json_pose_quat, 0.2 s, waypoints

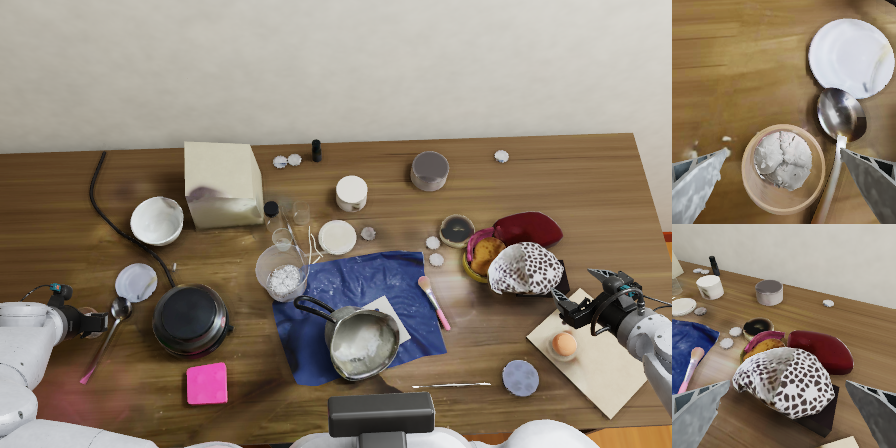R 351 -406 207, 76 30 -58, 38 -93 2, 82. L 366 555 49, 37 -4 -93, -9 -100 0, 82. Camera -34 51 1291, 43 -2 -90, -4 -100 0
{"right": {"position": [0.351, -0.406, 0.207], "rotation": [0.082, -0.872, -0.175, -0.450], "gripper": 0.082}, "left": {"position": [0.366, 0.555, 0.049], "rotation": [0.011, 0.981, -0.043, 0.191], "gripper": 0.082}}

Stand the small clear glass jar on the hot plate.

{"left": {"position": [0.366, 0.556, 0.047], "rotation": [0.008, 0.981, -0.044, 0.190], "gripper": 0.036}}
